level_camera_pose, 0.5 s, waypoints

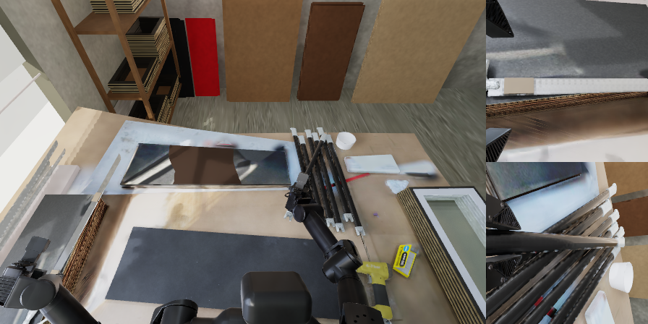R 329 1115 776, 38 56 73, 89 0 -46, 32. L -747 968 274, -32 88 35, 92 37 -10, 103. Camera 1185, 0 76 65, 100 0 0
R582779444538556573589500454032 L313742319468588535592537490103

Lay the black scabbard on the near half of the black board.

R571762449521539590598495479000
